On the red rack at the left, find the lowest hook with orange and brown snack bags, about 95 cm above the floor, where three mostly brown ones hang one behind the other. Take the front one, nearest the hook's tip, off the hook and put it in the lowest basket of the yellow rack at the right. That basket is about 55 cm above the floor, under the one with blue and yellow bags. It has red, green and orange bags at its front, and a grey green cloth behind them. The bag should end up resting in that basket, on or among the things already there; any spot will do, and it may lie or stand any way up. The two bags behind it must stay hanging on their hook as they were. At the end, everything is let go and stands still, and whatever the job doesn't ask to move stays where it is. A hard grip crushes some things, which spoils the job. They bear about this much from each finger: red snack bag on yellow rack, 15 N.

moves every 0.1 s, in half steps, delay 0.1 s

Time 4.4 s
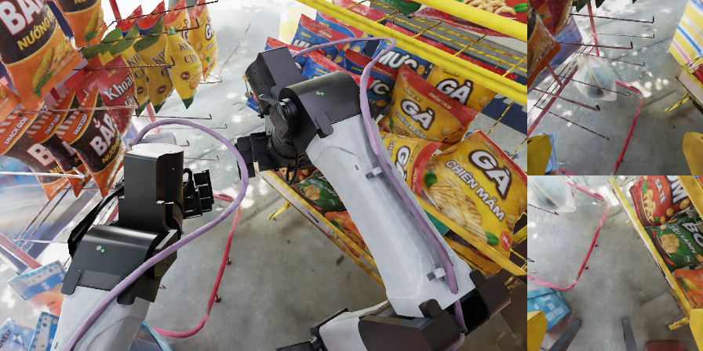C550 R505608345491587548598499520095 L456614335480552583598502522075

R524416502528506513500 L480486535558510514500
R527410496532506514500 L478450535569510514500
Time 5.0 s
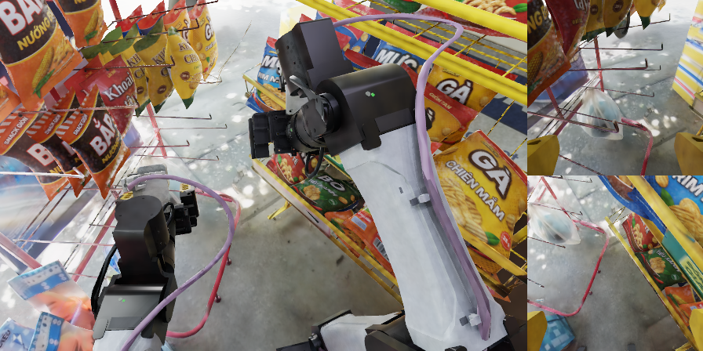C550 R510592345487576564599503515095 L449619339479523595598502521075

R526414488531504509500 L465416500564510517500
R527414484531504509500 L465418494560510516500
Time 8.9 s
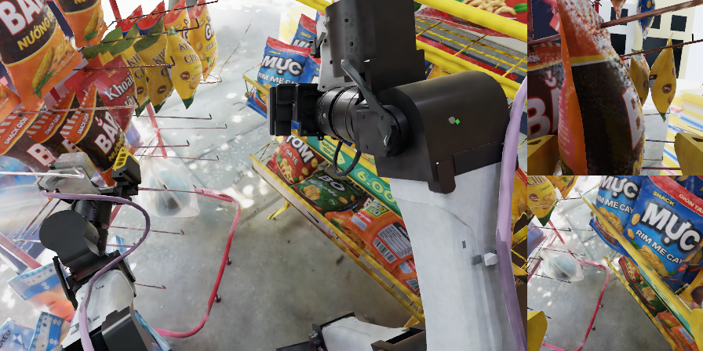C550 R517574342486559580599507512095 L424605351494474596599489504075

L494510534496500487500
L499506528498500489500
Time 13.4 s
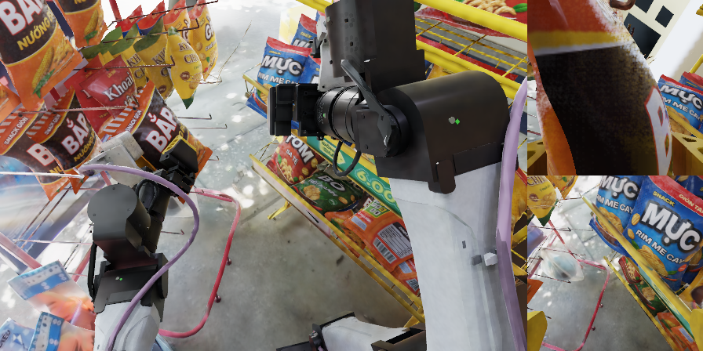C550 R517574342486559580599507512095 L458597347506491599584447490065

L521464497496502487500
L518448499502506490500
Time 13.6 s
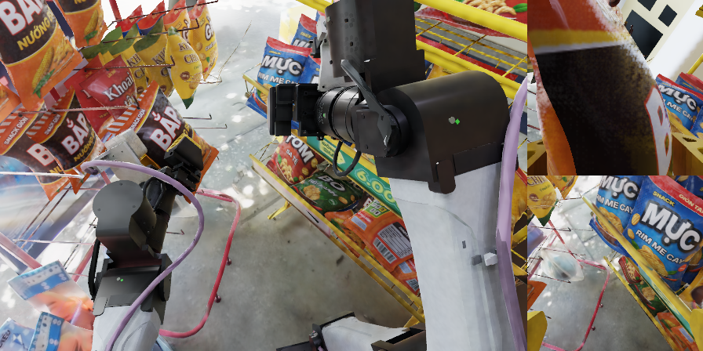C550 R517574342486559580599507512095 L459596347504493600583444493065

L517434497503510492500
L515422496505512495500
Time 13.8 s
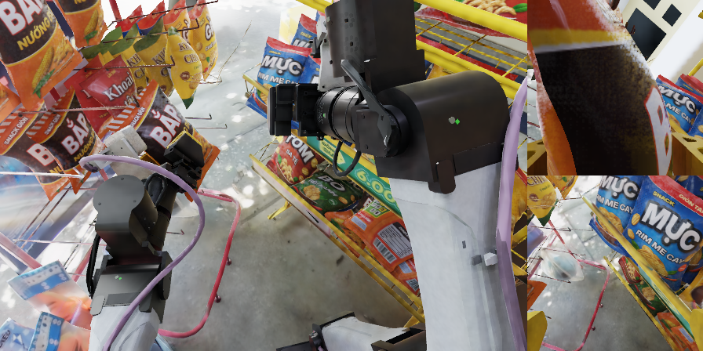C550 R517574342486559580599507512095 L459594347504495600581442494065

L524420492503518492500
L533420487502522490500
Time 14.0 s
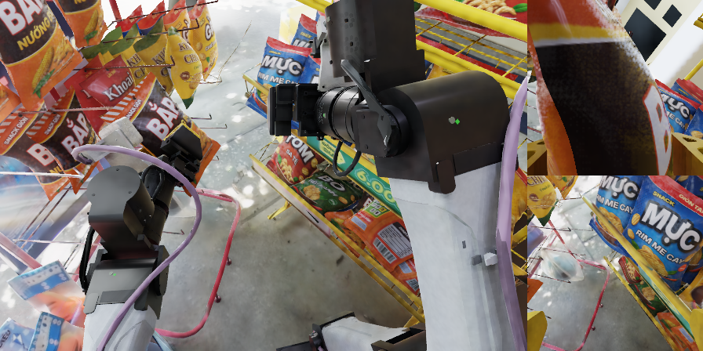C550 R517574342486559580599507512095 L460589346505494600580441492065

L545452483491524482500
L556482481482526477500
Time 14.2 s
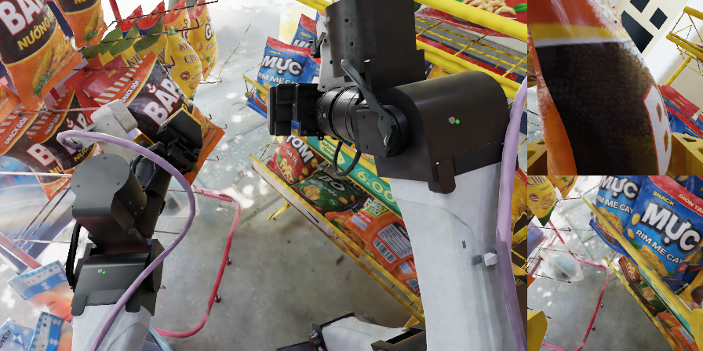C550 R517574342486559580599507512095 L462580345510490599579440486065

L571512478474530471500
L578526471473530469500
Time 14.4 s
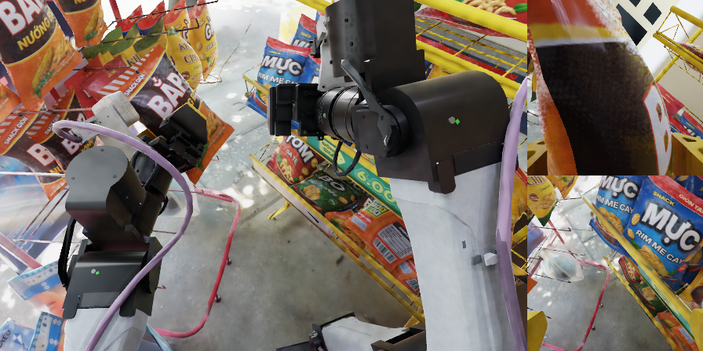C550 R517574342486559580599507512095 L466578343516493598575436483065

L574546482472524471500
L565558499472518473500
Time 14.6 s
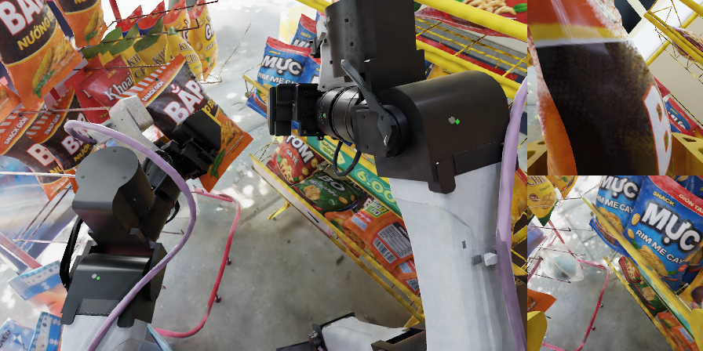C550 R517574342486559580599507512095 L476580339528498596567429479065

L554574517472512475500
L533568522475506481500
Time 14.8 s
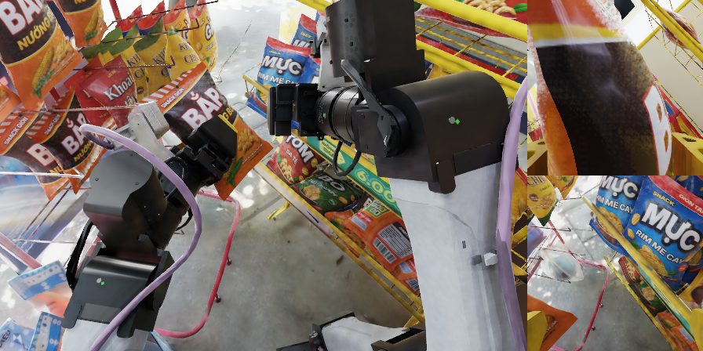C550 R517574342486559580599507512095 L480582339532500595563426478065

L532572526475504481500
L538568527475502480500
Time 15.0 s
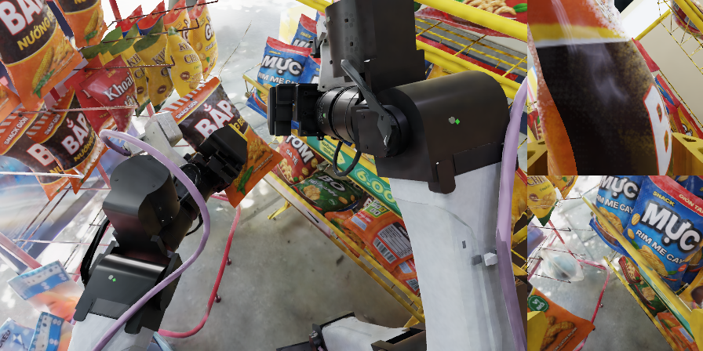C550 R517574342486559580599507512095 L483588339535505594560422482065

L550576527473506477500
L536558524479502480500
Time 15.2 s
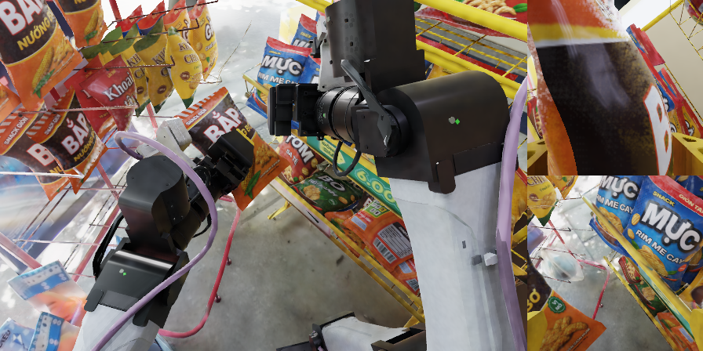C550 R517574342486559580599507512095 L487593341537509592557419485065

L534556524479498480500
L539558523479496478500
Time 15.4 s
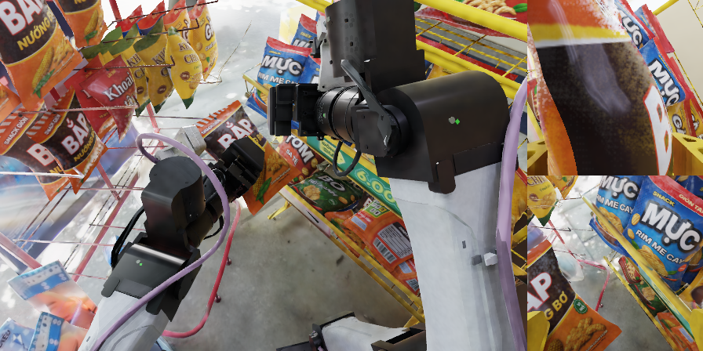C550 R517574342486559580599507512095 L491600343539516590553416492065

L549562521478496474500
L535552520481494479500
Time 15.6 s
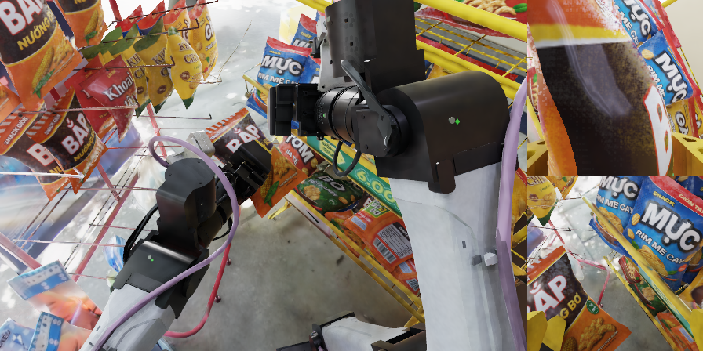C550 R517574342486559580599507512095 L495603343541518589550414494065

L533554522481492479500
L537552522481490479500
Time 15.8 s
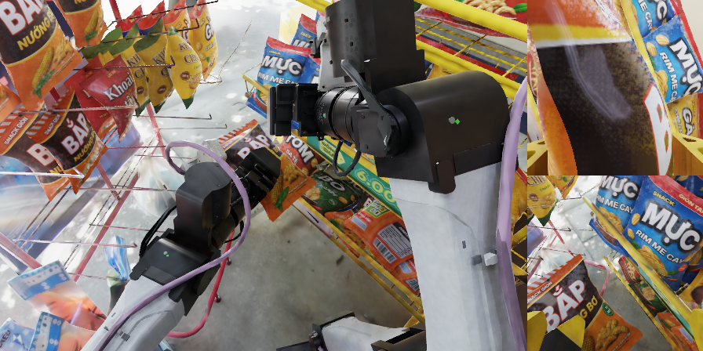C550 R517574342486559580599507512095 L498609344542522588547412500065

L549564525478492476500
L537556521481492481500
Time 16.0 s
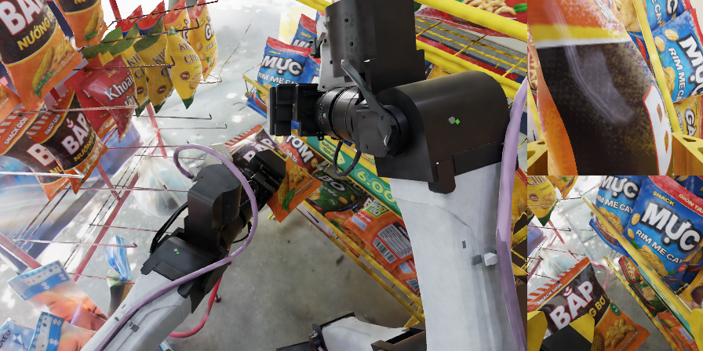C550 R517574342486559580599507512095 L502612345543524587543410504065

L533556520481490481500
L537554521481490479500
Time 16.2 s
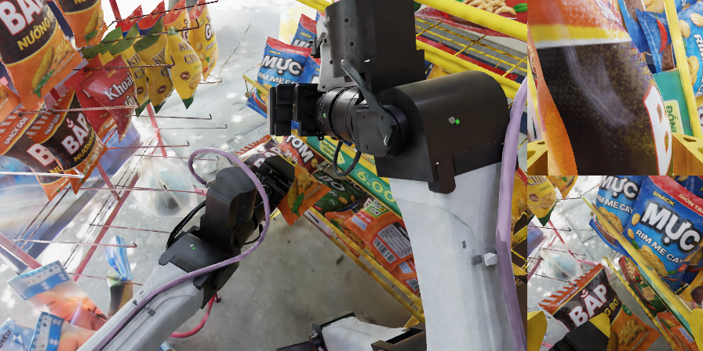C550 R517574342486559580599507512095 L506618345543528586540409510065

L549564523480490476500
L537558519481492481500
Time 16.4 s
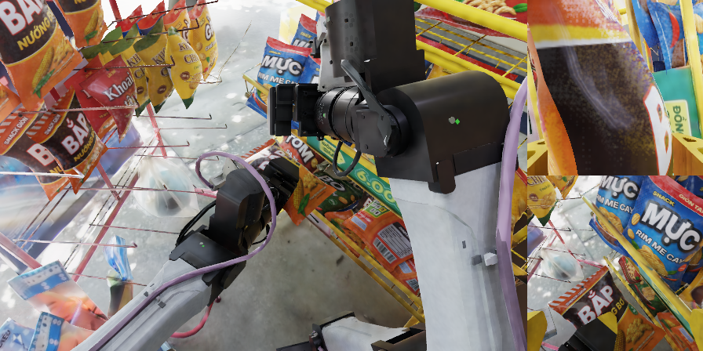C550 R517574342486559580599507512095 L509621346544530585536408514065

L535558518483490483500
L539554521483490481500
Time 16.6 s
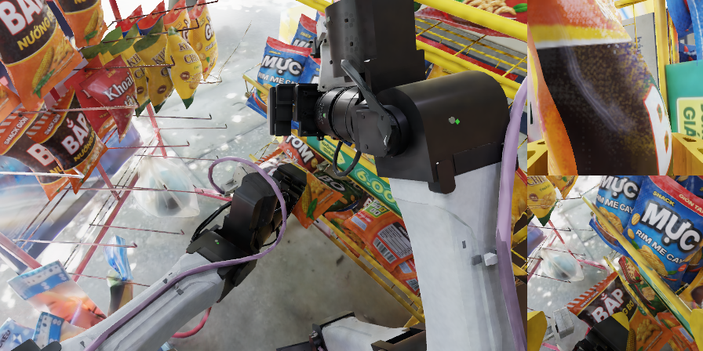C550 R517574342486559580599507512095 L513627347544534583533408520065

L551564523481490481500
L539556519484492485500
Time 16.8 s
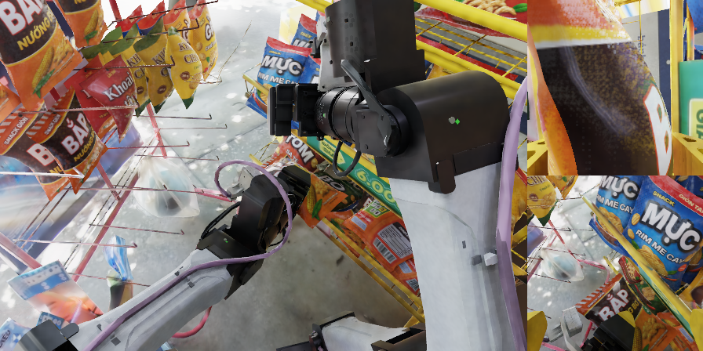C550 R517574342486559580599507512095 L518632348545537581529408526065

L539550521486490485500
L543544524489490484500
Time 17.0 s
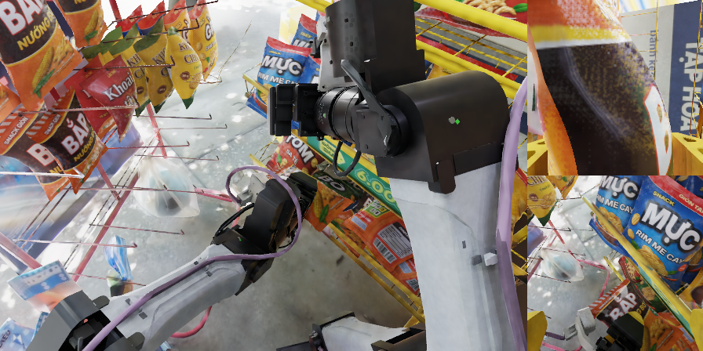C550 R517574342486559580599507512095 L520636349545540580528409530065

L554556527488490486500
L542540525490492488500
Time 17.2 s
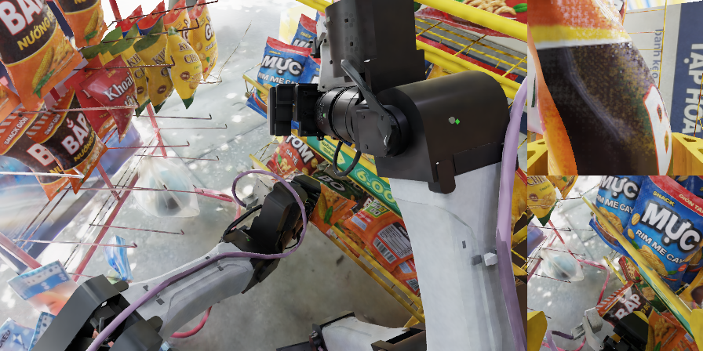C550 R517574342486559580599507512095 L524641350545542579526409533065

L542524542496492489500
L545512558497492491500
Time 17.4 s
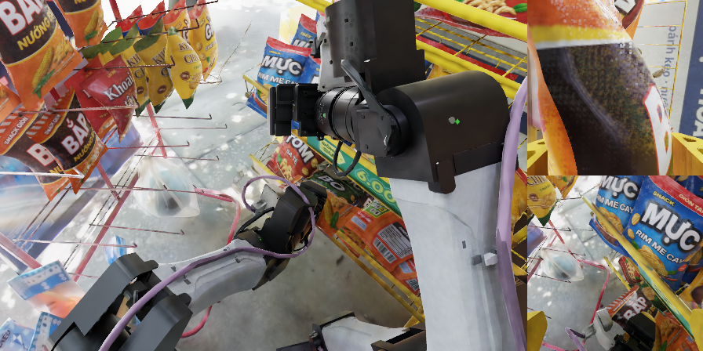C550 R517574342486559580599507512095 L528647351544545577525411538065

L553518570499492494500
L546530563496494497500
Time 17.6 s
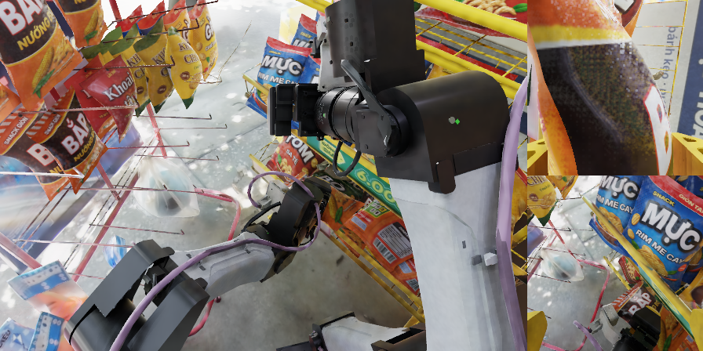C550 R517574342486559580599507512095 L532648356544545577524411538065

L534536548496494499500
L528532539496494499500
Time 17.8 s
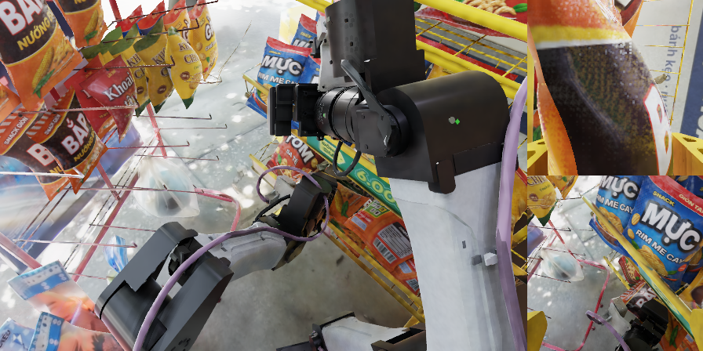C550 R517574342486559580599507512095 L535650359544546577524411539065

L523528532
L518520527
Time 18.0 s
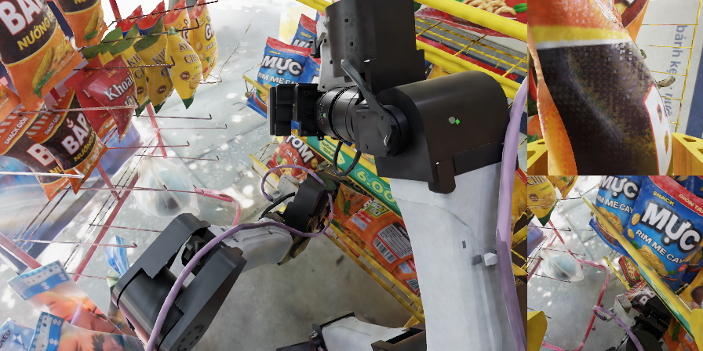C550 R517574342486559580599507512095 L537652361544547577524412540065

L514518523
L512516522
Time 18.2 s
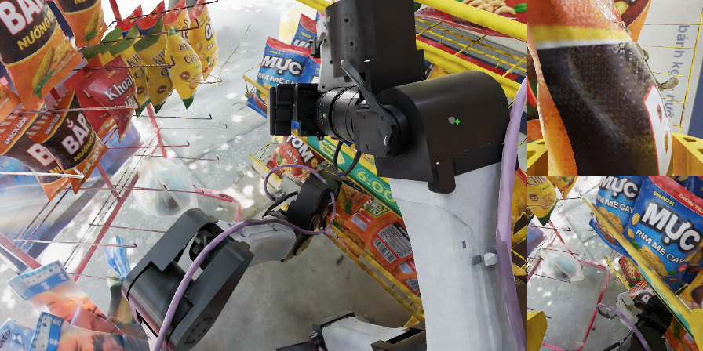C550 R517574342486559580599507512095 L538654363543547577524412541065

L514516523
L515518521
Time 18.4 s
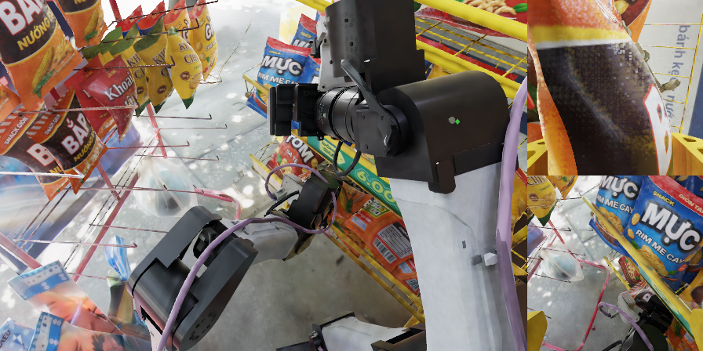C550 R517574342486559580599507512095 L539654364544547577524412540065

L513518520
L513520520
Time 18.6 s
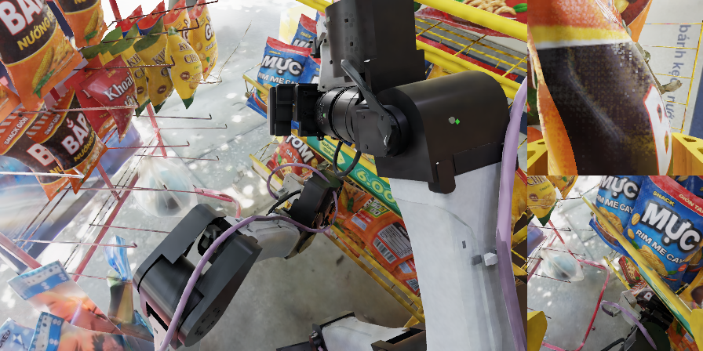C550 R517574342486559580599507512095 L540655365544547577524412540065

L509516518
L508514514
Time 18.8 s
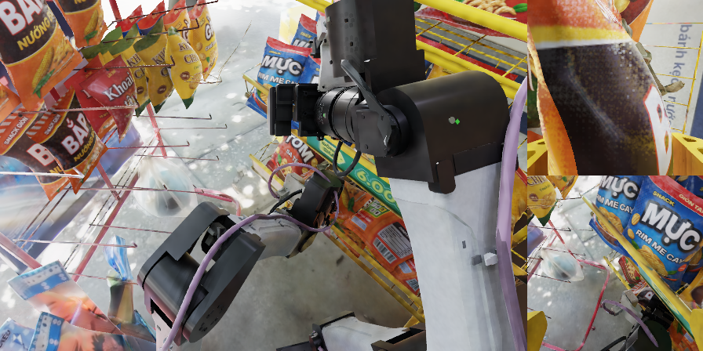C550 R517574342486559580599507512095 L541656366544547577524412540065

L504510511
L504510511
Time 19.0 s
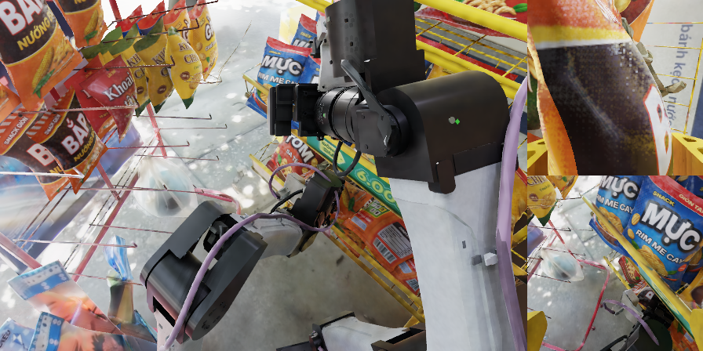C550 R517574342486559580599507512095 L541656366544547577524412540065

L502510511
L502510511
L501510506
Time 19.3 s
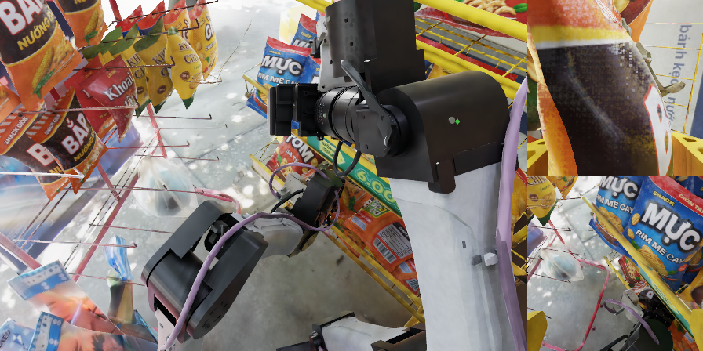C550 R517574342486559580599507512095 L541656366543547577523412540065

L501506504
hold
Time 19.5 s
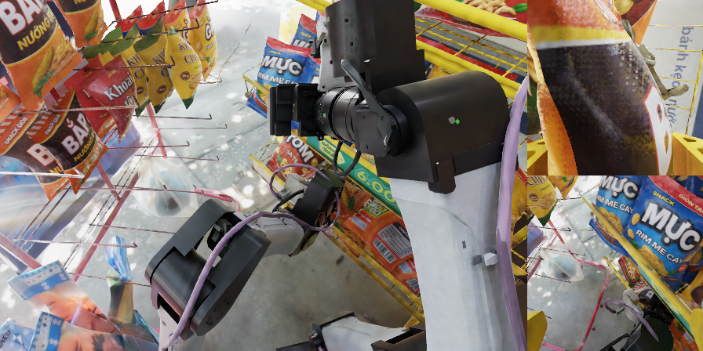C550 R517574342486559580599507512095 L541657367542547577523412541065

hold
hold
